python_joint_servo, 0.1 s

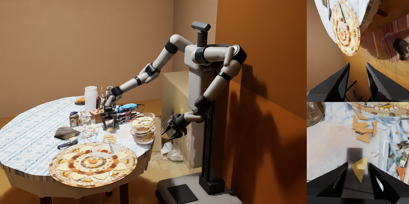R joints -28 22 -26 -58 -10 0 -66, 536 -138 23, 7 63 -77, 99 -16 -4, 51. L joints -19 107 -46 -112 -21 -20 5, 377 401 181, 64 -30 -71, -64 30 -70, 40. Camera 922 1696 870, -33 -88 -34, -94 35 0
right.servo_j([-0.491, 0.392, -0.446, -1.010, -0.171, 0.000, -1.160])
right.gripper.move(0.051)
left.servo_j([-0.324, 1.865, -0.805, -1.950, -0.374, -0.352, 0.091])
left.gripper.move(0.040)

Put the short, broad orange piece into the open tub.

right.servo_j([-0.484, 0.398, -0.456, -1.029, -0.173, 0.009, -1.146])
right.gripper.move(0.052)
